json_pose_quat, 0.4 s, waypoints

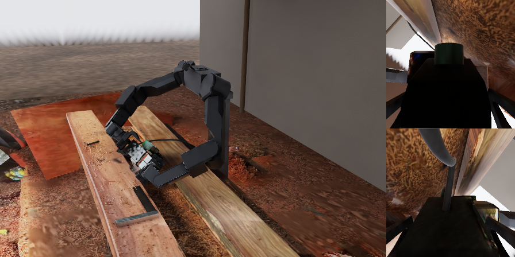R 490 -28 134, -56 65 -52, -72 -7 69, 98. L 463 205 125, -17 -94 -30, 72 9 -68, 97. Base. Camera 808 1736 898, -33 -88 -34, -94 35 0
{"right": {"position": [0.490, -0.028, 0.134], "rotation": [0.018, 0.541, -0.682, -0.492], "gripper": 0.098}, "left": {"position": [0.463, 0.205, 0.125], "rotation": [0.171, 0.369, 0.717, -0.565], "gripper": 0.097}, "base": [0.000, 0.000, 0.000]}

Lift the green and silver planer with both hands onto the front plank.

{"right": {"position": [0.488, -0.023, 0.133], "gripper": 0.099}, "left": {"position": [0.460, 0.200, 0.124], "rotation": [0.173, 0.365, 0.716, -0.570], "gripper": 0.099}, "base": [0.000, 0.000, 0.001]}
